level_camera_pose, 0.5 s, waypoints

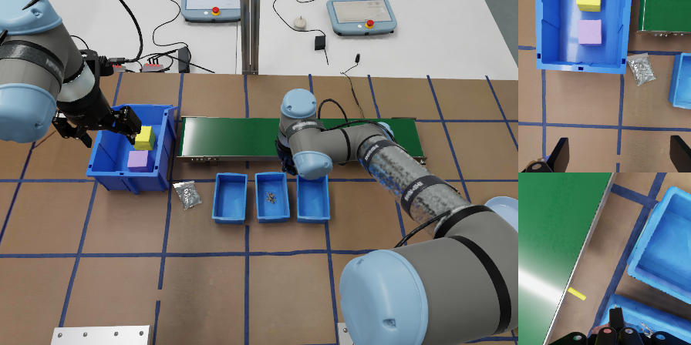R 103 900 479, 0 100 0, 41 0 -91, 1. L -298 609 381, 1 100 1, 100 -1 7, 88. Camera 915, 2 89 46, 100 -2 0
R526725370500600500541500409001 L425652345501600501600499507088

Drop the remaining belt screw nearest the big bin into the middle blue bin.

R515728354500600500554500416000
